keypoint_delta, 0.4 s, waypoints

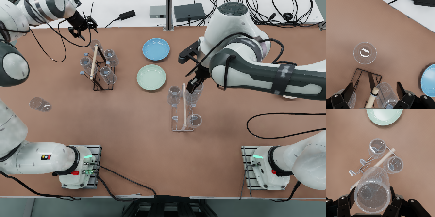R 134 626 314, -10 99 -11, 70 14 70, 68. L -457 726 719, 17 98 9, 90 -19 40, 89. Camera 936, -2 95 32, 100 2 0

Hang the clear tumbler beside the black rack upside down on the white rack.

R510519469551513539486492494 L495560529476519487470489470
